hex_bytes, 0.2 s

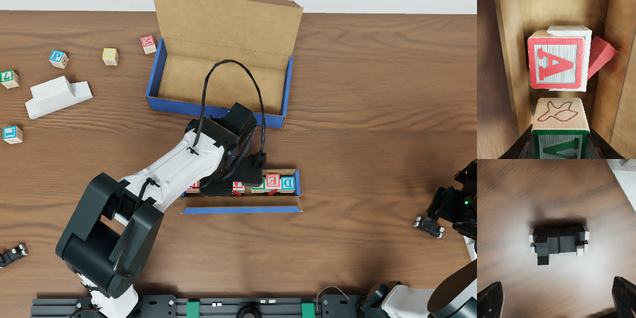R 453 818 142, -1 100 0, 89 0 -45, 73. L -27 851 234, -1 100 0, 2 0 -100, 30. Camera 903, 2 95 32, 100 -2 0

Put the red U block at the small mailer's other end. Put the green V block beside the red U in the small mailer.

8008008008008008003528057F5862800800800CBA
